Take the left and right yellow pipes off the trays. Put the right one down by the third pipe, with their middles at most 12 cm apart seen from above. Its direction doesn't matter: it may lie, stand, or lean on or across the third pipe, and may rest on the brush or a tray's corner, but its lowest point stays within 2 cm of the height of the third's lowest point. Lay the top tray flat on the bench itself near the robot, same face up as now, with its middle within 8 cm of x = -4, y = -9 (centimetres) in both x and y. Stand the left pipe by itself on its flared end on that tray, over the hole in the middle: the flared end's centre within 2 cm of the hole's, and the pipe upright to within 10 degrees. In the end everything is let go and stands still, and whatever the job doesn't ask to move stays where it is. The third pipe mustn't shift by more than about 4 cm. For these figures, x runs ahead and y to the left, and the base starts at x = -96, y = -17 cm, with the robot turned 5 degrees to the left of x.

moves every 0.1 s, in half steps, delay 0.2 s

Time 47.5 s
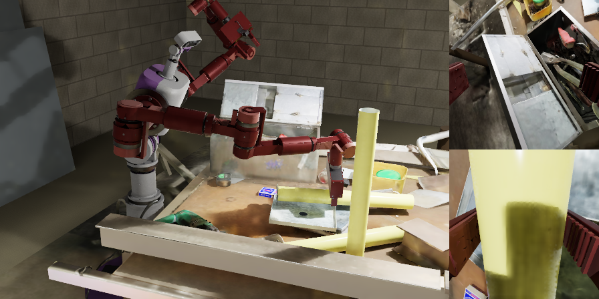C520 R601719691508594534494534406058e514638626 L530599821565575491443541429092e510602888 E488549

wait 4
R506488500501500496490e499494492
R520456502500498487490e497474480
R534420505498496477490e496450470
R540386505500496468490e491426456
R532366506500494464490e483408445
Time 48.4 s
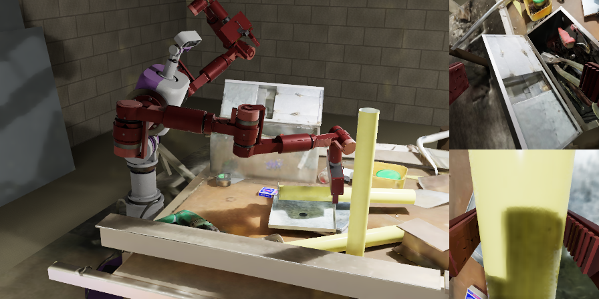C520 R604713692513593533496534406058e513634623 L530599821565575491443541429092e510602888 E488549

R515358506500494464490e473396440
R491362505503494467490e461388435
R468374500505494471490e449386433
R446394495507496477490e437390435
R433418485507498483490e430398439
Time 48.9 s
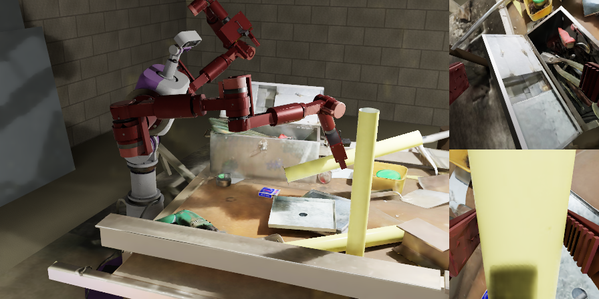C520 R606679695539584537512535407058e506610609 L530599821565575491443541429092e510602888 E488549

R423436484508498487490e427410447
R425454479509500490490e429424453
R431470479508502497490e436440463
R447482482506504498490e451458475
R469490490e469476483
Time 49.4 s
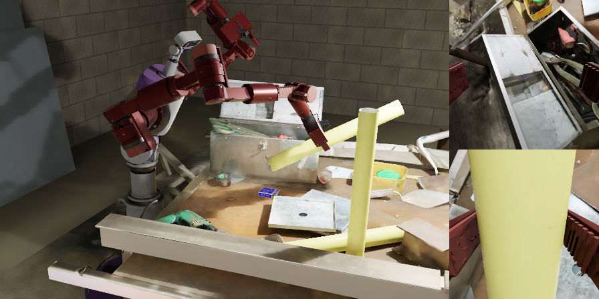C520 R588662691549575543518540410058e489586594 L530599821565575491443541429092e510602888 E488549

R488494496e489492493
hold
hold
hold
hold
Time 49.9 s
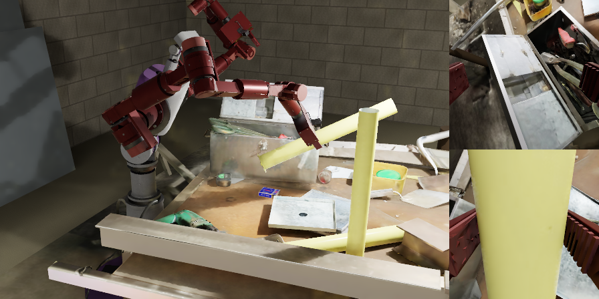C520 R582660689550574544517542411058e483581590 L530599821565575491443541429092e510602888 E488549

R504498494e498504494
R511498477500500494490e492502488
R522496454499502485490e478496480
R527492431497504480490e469492471
R529490414495504474490e460492463
R528488397494502470490e451492457
R522484387491500469490e441492453
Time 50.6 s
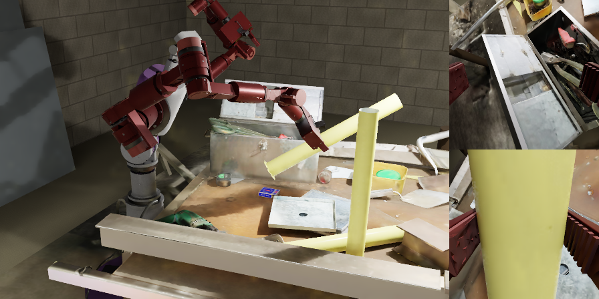C520 R587658678560568543520539410058e478580585 L530599821565575491443541429092e510602888 E488549

R511482380493500467490e434496451
R496482379492500465490e427498447
R480484380492498465490e420502447
R463486388493494462490e416508446
R446490398496494465490e413512452
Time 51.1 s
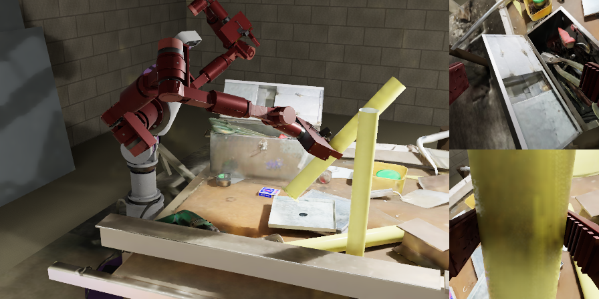C520 R591654647579548539531524408058e461579572 L530599821565575491443541429092e510602888 E488549

R430494414495492468490e412518454
R418496433498490469490e414524458
R408498449500488468490e417528461
R401502464503488472490e421530466
R397502478506488475490e424532471
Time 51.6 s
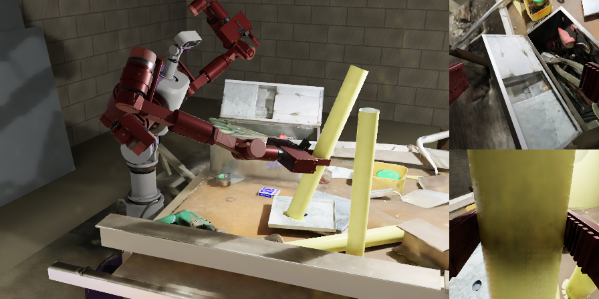C520 R573651625587522545544508411059e438584560 L530599821565575491443541429092e510602888 E488549

R397500489509486476490e430536475
R403498500509488476490e440534478
R411498505508490480490e448532484
R422496508509490484490e456528488
R436494510508492487490e465524491
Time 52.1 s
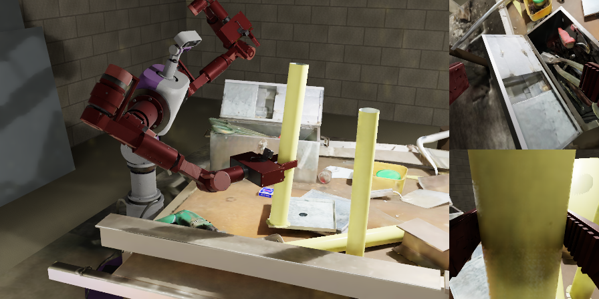C520 R546651622583498556556501417059e420592553 L530599821565575491443541429092e510602888 E488549

R452496508505494490490e475518494
R474498505504498494490e486512496
R492500503e497504499
hold
hold
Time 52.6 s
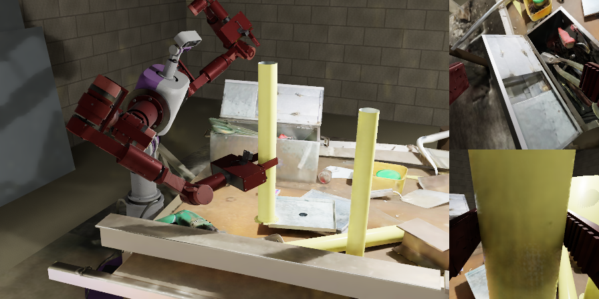C520 R534650623579487560560500420059e413597551 L530599821565575491443541429092e510602887 E488549

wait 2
L503502490501504502500e503498497
L510508461503512509500e513492483
L520516423508524518500e526484464
L531526388511536526500e538480445
L535538357509542533500e547480427
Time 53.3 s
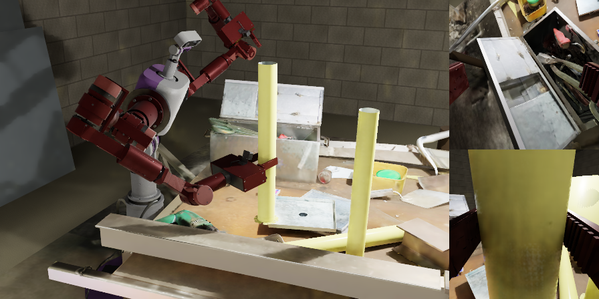C520 R534650624579487560560500420059e413597551 L532600815561578489437540434092e512601884 E488549

L538552333509546537500e552480410
L538568314507548538500e554482393
L537582299502546537500e552488381
L538596297501542534500e549496371
L539610299499538528500e542504365
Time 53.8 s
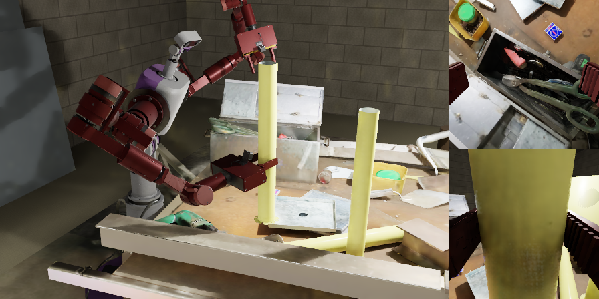C520 R534650624579487560560500420059e413597551 L542614772526594476406518471092e524597862 E488549

L538620303495534523500e533512362
L537626318495530516500e523518365
L536626335494524508500e515522372
L534620357494520502500e507526384
L529608382495518498500e500526401
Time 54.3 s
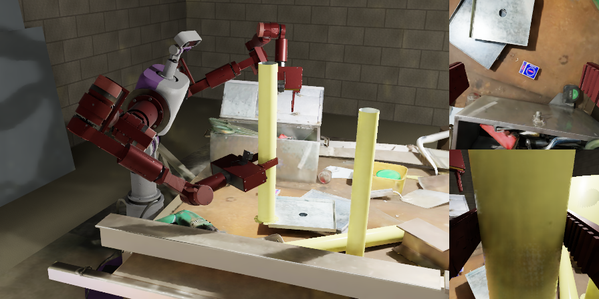C520 R534650624579487560560500420059e413597551 L552645720497595470400498504092e533599828 E488549

L525586407494512496500e495522419
L517564433496510495500e494518441
L509536463499506496500e496510463
L502512487e497504486
hold
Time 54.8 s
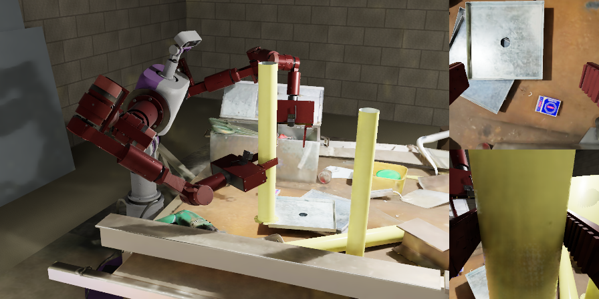C520 R534650624579487560560500420059e413597551 L559668695495594466402501518092e533604806 E488549

hold
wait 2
L487566475507498502500e498524463
L449704425521494499500e484576387
L399792397528496497500e462614340
L424676439516502499500e471572402
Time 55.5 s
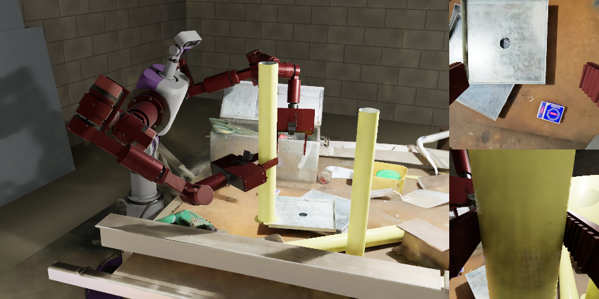C520 R534650624579487560560500420059e413597551 L558681690496595470401500515092e532608800 E488549

L441600463508504497500e476544443
L476552481e486522471
L485518494
hold
hold
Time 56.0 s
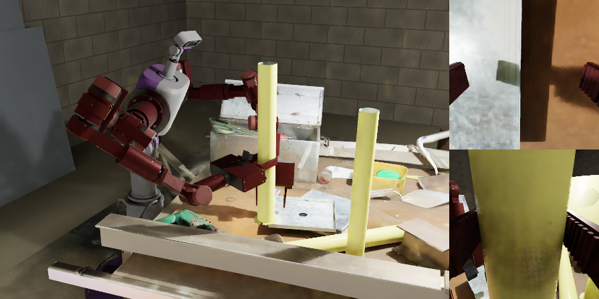C520 R533650623579487560560500420059e412597551 L541718676497598481401500516092e526624777 E488549

hold
L502502499500500500460
L502506499500500500460
L502508499500500500471
L501508497500500500488
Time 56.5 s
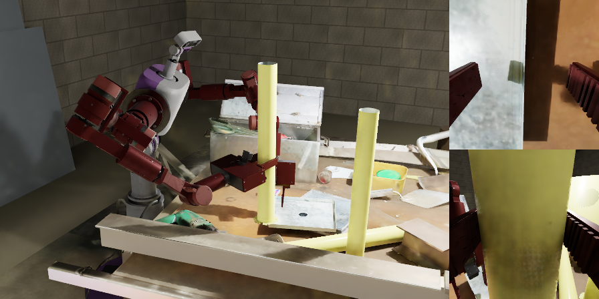C520 R533650623579487560560500420059e412597551 L542718676497598481401500516061e526624777 E488549

L499506498
L500506500
L502506499
L500504500e501516502
L500504500e501516502
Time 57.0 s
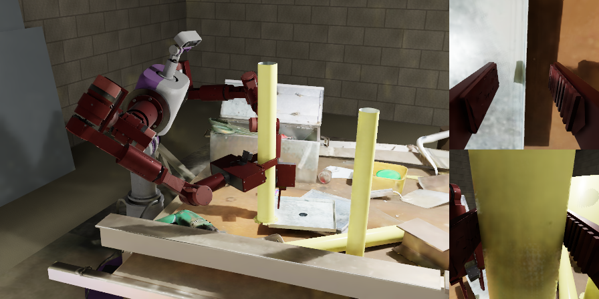C520 R533650623579487560560500420059e412597551 L542720675497598481401500516040e526626777 E488549

L500504500
L500504500
L500504500
L499504498
L501504497
